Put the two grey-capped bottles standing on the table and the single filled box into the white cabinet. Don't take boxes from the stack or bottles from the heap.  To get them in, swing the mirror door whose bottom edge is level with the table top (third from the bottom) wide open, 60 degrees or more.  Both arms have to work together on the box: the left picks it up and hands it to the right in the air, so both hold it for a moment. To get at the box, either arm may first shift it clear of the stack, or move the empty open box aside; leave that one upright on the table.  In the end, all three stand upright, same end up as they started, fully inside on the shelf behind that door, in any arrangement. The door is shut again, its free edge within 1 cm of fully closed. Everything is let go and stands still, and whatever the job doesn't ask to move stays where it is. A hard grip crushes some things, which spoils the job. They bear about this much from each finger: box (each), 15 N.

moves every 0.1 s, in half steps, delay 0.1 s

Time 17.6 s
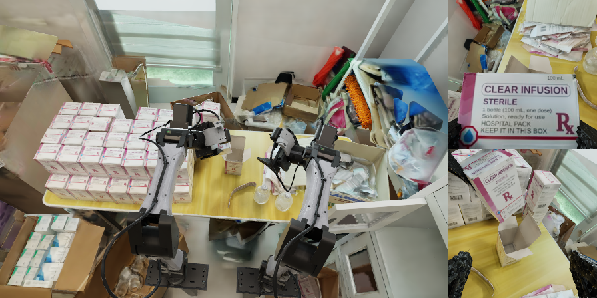C558 R538679366425542551544475586093 L504682373565564541520538410065

R439518545534456500500 L516490504520544497500
R453514530526466502500 L514494494513534496500
R459512524523472503500 L514494491509530496500
R463510519521476504500 L512496490507526495500
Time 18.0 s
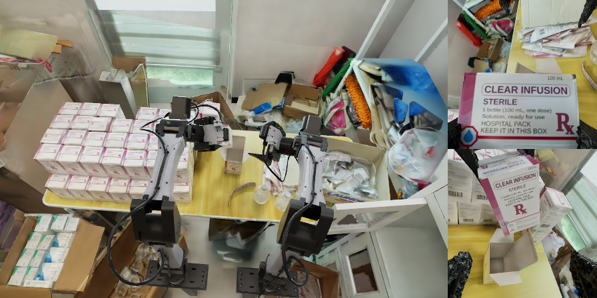C558 R530682373416537541526461588093 L505682377570561537504548412065

R463512519519476503500 L511494492507524495500
R471512512512482504500 L509498487503520495500
R477512510509484505500 L509498487501518494500
R478512507506486505500 L509498487499516493500
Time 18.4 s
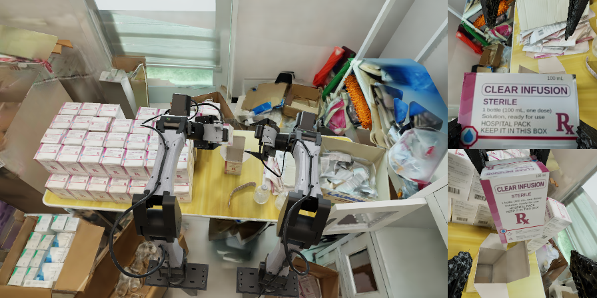C558 R527683377414534537517451586093 L505681379572561535496553415065

R475512510505486507500 L508498488499516493500
R474516507503486508500 L508500488499514493500
R476514508504488506500 L508500484497512492500
R478514509504488506500 L509500482496510491500
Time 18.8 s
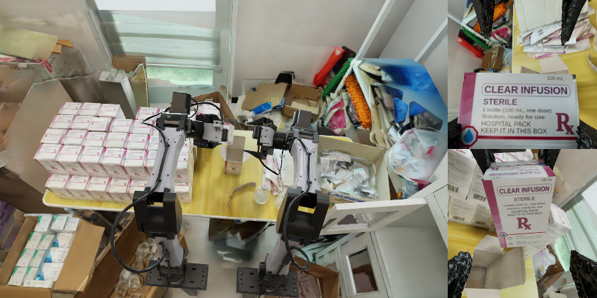C558 R524683379412533534512447584093 L505681380572560534492555417065

R478512507504488506500 L509498482494510490500
R483512502499490506500 L507498481491508491500
R487512500496492507500 L507500481491508491500
R488510496494494508500 L506500485493506492500
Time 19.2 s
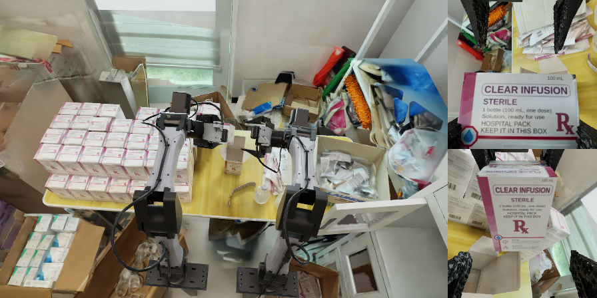C558 R523683380411532533509442581093 L506681379574560532491556417065

R489512495492496507500 L505500489494504495500
R489512495492496507500 L504500493
R489512495490496506500 L502502496
R491512495491498504500
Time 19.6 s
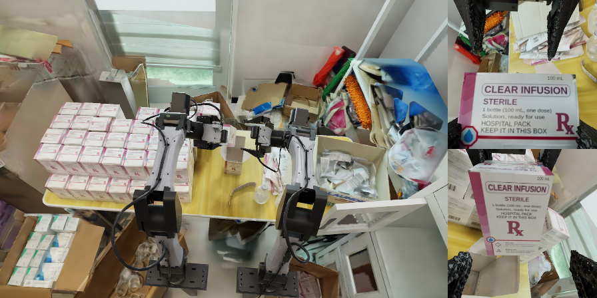C558 R522683380410531532509442581093 L506681378576558529491553416065

R496508495494498504500
R500504496
R500504496
R502504496
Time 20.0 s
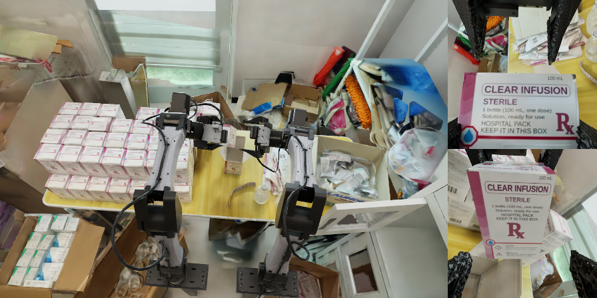C558 R521684380409530530509443582093 L506681378576558528491553416065

R502504496
R501504498
hold
hold
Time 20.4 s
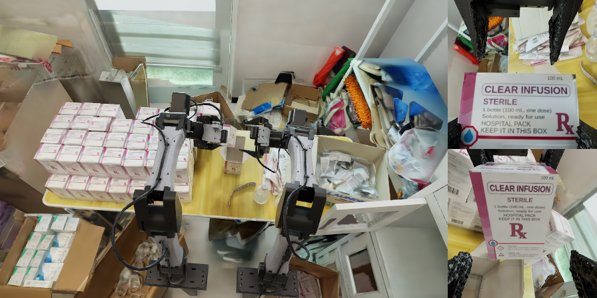C558 R521684380409530530509444583093 L506681378576558528491553416065

hold
R487506500498502499500
R469510500
R453512503497502496500
R448498509505504494500
R469480513513506493500
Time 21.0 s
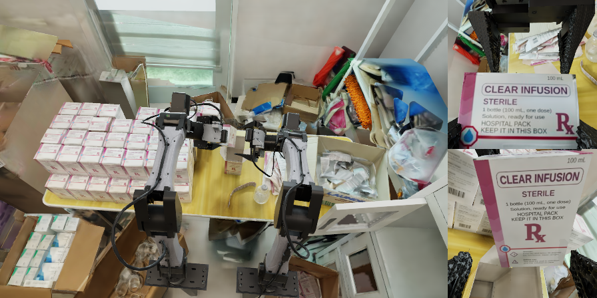C558 R516690379408530526509451587093 L506681378576558528491553416065

R477476515514508494500
R475476514514506494500 L503496499
R477478515514506494500 L503496499
R478476516514506494500 L502496501
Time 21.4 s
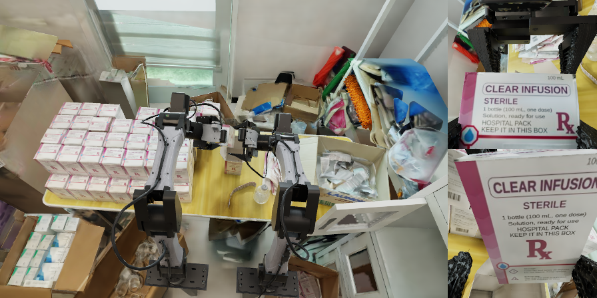C558 R511692380408531526508452587093 L506681378576559529491552415065

R484476514514506494500
R486476515514506494500
R489478512514506494500
R489480512514508494495
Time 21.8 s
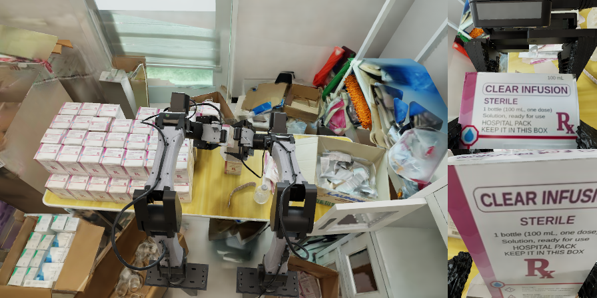C558 R508692381408531526508451587093 L506681378576559529491553415065

R489484512513508493495
R492480512514506494495
R494476508513506496495
R496476507513506496495
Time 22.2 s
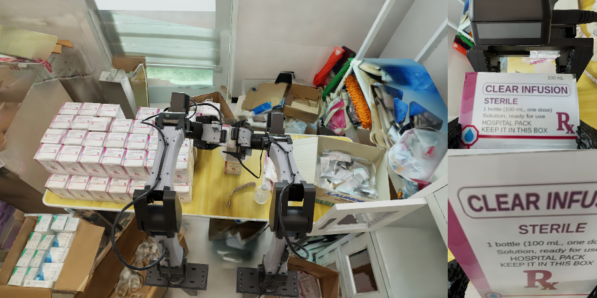C558 R506693382409531526508451587087 L506681378576559529491553415065

R497476505512506495495
R498476504512506495495
R498476504512506495495
R497478501509504496500
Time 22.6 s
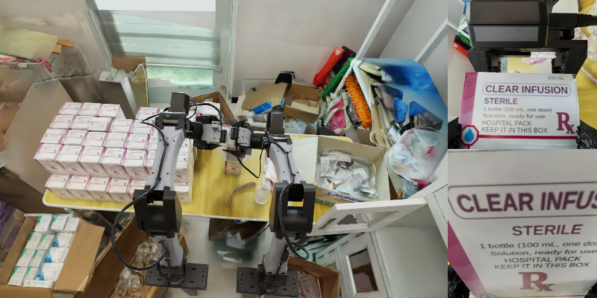C558 R506692383409531528509449586080 L506681378576559529491553415065

R498480499508502497500
R499486502
R503494504
R504500505
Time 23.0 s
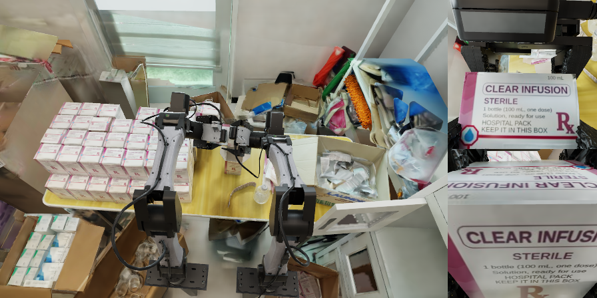C558 R506690382410532530509446584079 L506681378576558529491553416065

R503502504
R503500504
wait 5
R502500501500500500495
R502500501500500500495
R502500501500500500495
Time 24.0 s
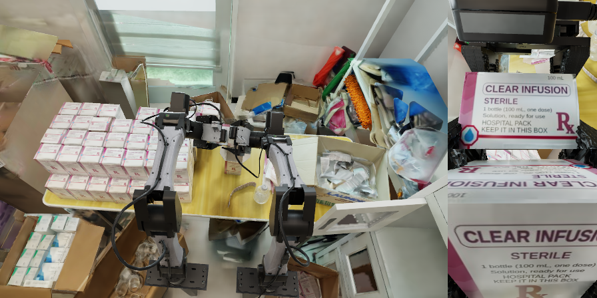C558 R506690383410532530509446584076 L506681378576558529491553416065

R500500500500500500495
R500500500499500502495
R498500499499498502495
R500502500499498502495
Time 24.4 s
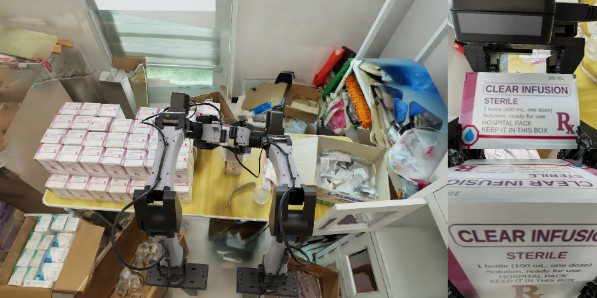C558 R506690383410532531509445583069 L506681378576558529491553416065

R499502497499498502495
hold
hold
hold
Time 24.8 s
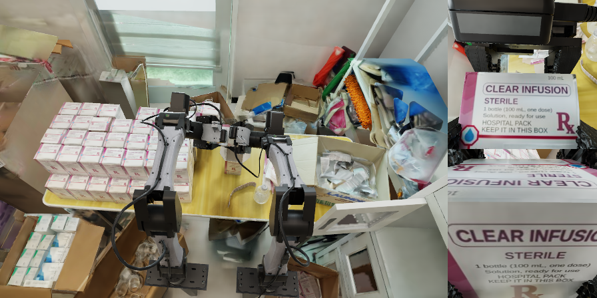C558 R506690383410532531509445583065 L506681378576559529491553416065

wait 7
L500500500503500499528
L500500500503500499528
L499502497500500500514
L499506493
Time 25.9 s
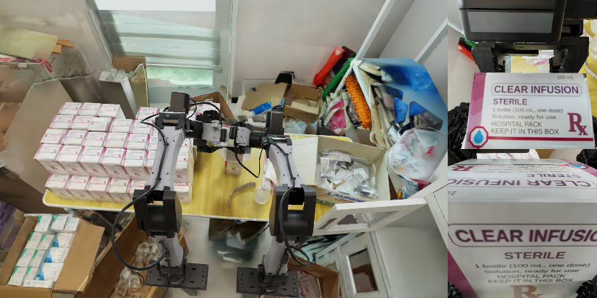C558 R506689382410531530509446583065 L506680379576557530491555417092

R501504503 L500508491
L500508491
R520494497 L480492483
R539488491 L461476475
R562480480496504500500 L443458466491496500500
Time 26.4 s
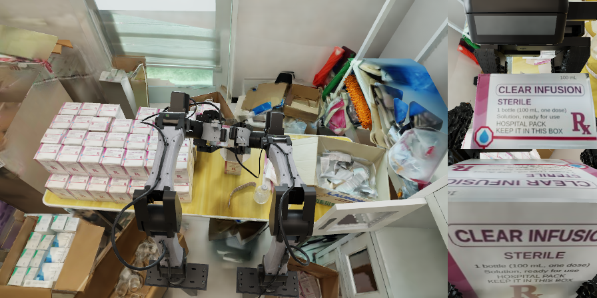C558 R506690382410531529508447584065 L505680379576557530491555417092

R578468475494508504500 L432442462491492500500
R582460463487512507500 L437450461479482496500
R575458451480514512500 L447468459470472493500
R569448441477518515500 L455484461462464491500
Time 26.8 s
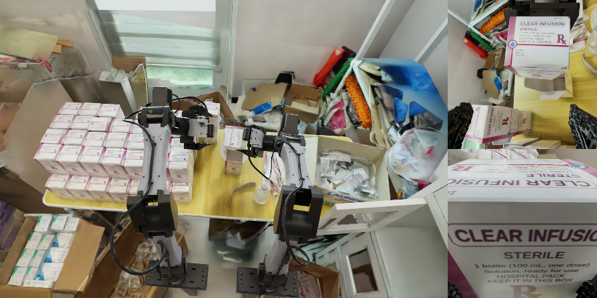C558 R519691379411532532515454587065 L494672376574558534497554416092

R565436435477522518500 L458486467460458491500
R562432428477524519500 L457492471459454492500
R559440425473528522500 L455500474458450494500
R558452426472530524500 L452506475457446496500
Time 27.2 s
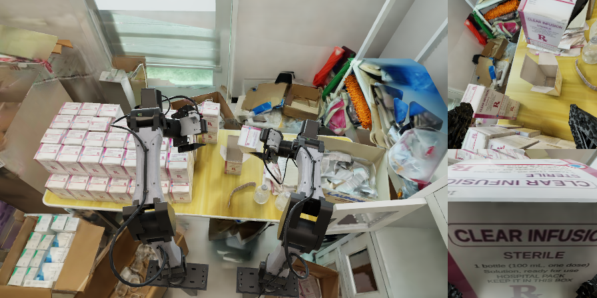C558 R531685373414531540529464589065 L488668372571559539515542410092

R557456428472532524500 L450512474459444497500
R558454431477534522500 L448518473459442497500
R558452431480534521500 L448522473461440498500
R555452432485536520500 L448524473463440497500
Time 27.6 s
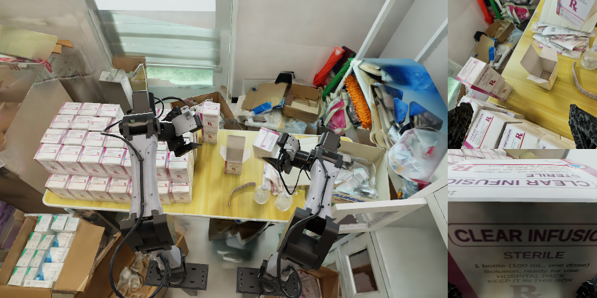C558 R543681364420529552547477585065 L482666369562563547538528412092

R554454434488536519500 L448526475465438498500
R553456433491538518500 L447524480469438500500
R554454435494538517500 L447522481472436501500
R552456434494540515500 L448524482474436502500
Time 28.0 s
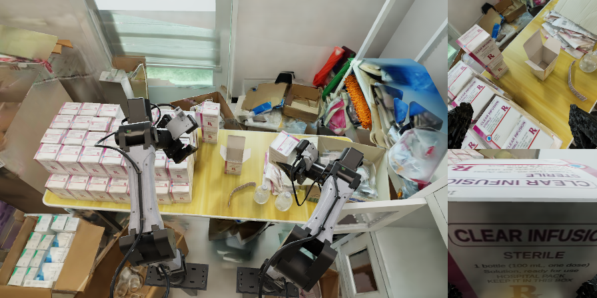C558 R555676356431527567566484574065 L477667363551569552560515421092

R551458436497540514500 L446524483477436502500
R549460435500540513500 L446522483477436502500
R548460437502540514500 L447520481479434502500
R550462438503540513500 L448520478479434502500
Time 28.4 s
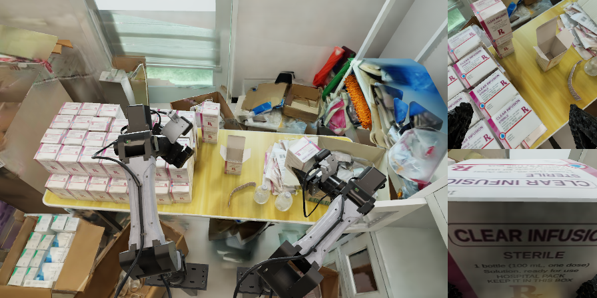C558 R566671346448524582582487556065 L473669358537574556579506439092

R548462437503540513500 L448522473478434504500
R548464437505542512500 L448522469478436504500
R545466438505542512500 L454524463473436504500
R545466438506542510500 L458528458471440503500
